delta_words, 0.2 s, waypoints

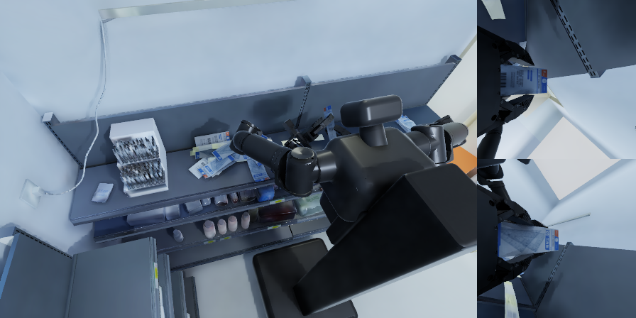R 453 857 845, -82 -43 37, -14 79 60, 76. L 440 825 885, 73 -28 62, 18 -80 -57, 78. Camera 1027, 0 80 60, 100 0 0

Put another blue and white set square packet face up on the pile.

R right 0 close 14 L left 2 up 1 near 1 tipaway 0 open 25
